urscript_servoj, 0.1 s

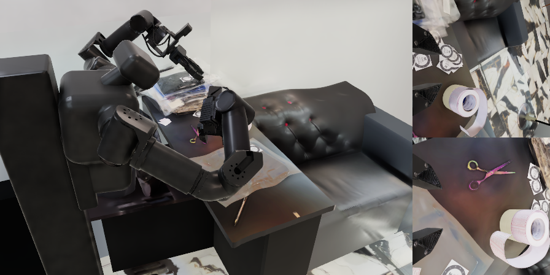R joints -66 -28 56 -115 -125 78 -58, 360 60 87, 26 49 -84, 89 -46 1, 61. L joints 33 72 75 -124 103 80 6, 404 399 214, 67 -24 -70, -34 -94 0, 45. Camera -24 -1018 844, 26 80 -54, 95 -30 0
servoj([-1.1558, -0.4905, 0.9690, -2.0115, -2.1783, 1.3586, -1.0099]) # right
rq_move(104) # right
servoj([0.5746, 1.2621, 1.3105, -2.1603, 1.8009, 1.3997, 0.1087]) # left
rq_move(144) # left

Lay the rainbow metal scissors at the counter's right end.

servoj([-1.1634, -0.2641, 0.9395, -1.8760, -1.8472, 1.5449, -0.6823]) # right
rq_move(106) # right
servoj([0.6445, 1.2699, 1.3557, -2.1647, 1.7987, 1.3823, 0.0981]) # left
rq_move(143) # left
